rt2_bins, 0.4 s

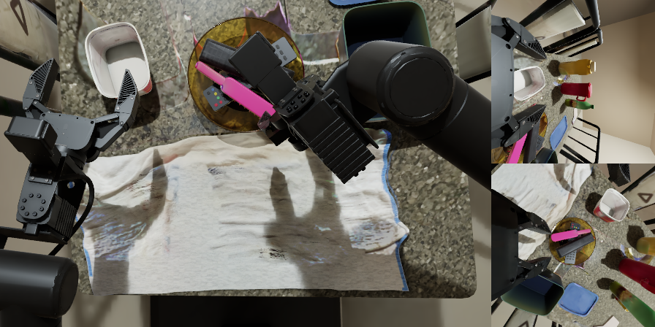R 414 -68 145, 29 10 -95, 67 -73 13, 63. L 471 226 175, 94 -14 -30, -15 -99 1, 108. Camera 287 -3 857, 4 0 -100, 1 -100 0

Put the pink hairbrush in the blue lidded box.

0 117 162 117 118 189 161 146 128 128 128 128 128 128 0
